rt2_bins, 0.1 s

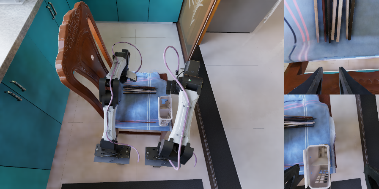R 282 -201 311, 46 -1 -89, -3 -100 0, 90. L 459 137 113, 5 14 -99, -100 2 -4, 23. Camera -140 -36 970, 50 3 -87, 6 -100 0

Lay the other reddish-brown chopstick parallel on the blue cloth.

0 128 128 128 128 128 128 0 131 128 126 127 128 128 189
